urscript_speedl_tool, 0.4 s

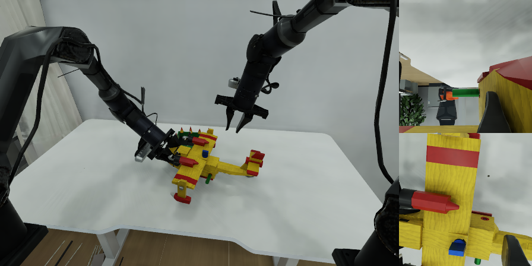R 98 303 528, -22 97 14, 95 24 -18, 24. L -65 411 520, 74 63 -24, 30 0 95, 44. Camera 511, 0 52 85, 100 0 0

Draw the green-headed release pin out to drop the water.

speedl(in_tool([0.100, -0.062, 0.026, 0.20, 0.13, -0.26]), a=5) # right
rq_move(199) # right
speedl(in_tool([0.026, 0.111, -0.053, -0.32, 0.01, -0.22]), a=5) # left
rq_move(255) # left
